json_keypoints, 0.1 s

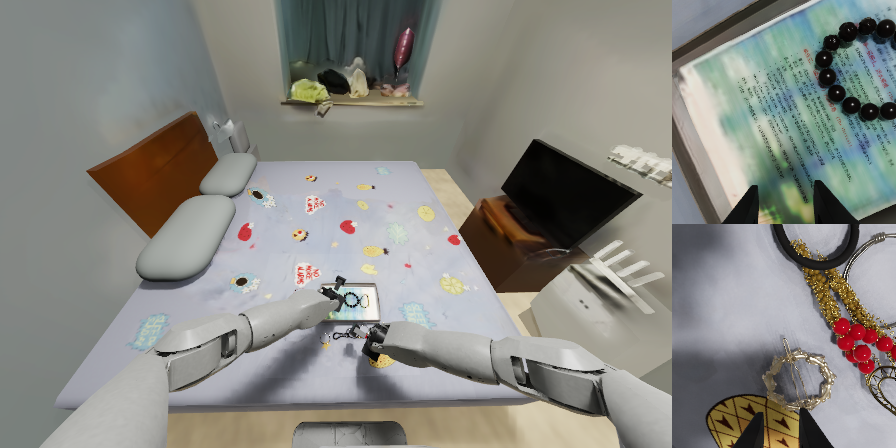R 400 -89 51, 10 2 -100, 84 -54 7, 17. L 584 68 104, 42 -11 -90, -45 -89 -10, 27. Base. Camera 155 62 1022, 71 0 -70, 0 -100 0
{"right": {"points": [388.7, -91.5, 170.2, 384.8, -79.2, 49.5, 416.0, -99.3, 52.2]}, "left": {"points": [534.0, 81.0, 212.2, 573.6, 47.1, 101.6, 594.6, 88.9, 106.3]}, "base": [0.0, 0.0, 0.000]}

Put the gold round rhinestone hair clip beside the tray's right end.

{"right": {"points": [381.3, -88.8, 164.1, 381.9, -78.6, 43.0, 414.3, -98.2, 47.5]}, "left": {"points": [534.0, 81.0, 212.2, 573.4, 46.7, 101.5, 594.8, 89.3, 106.3]}}
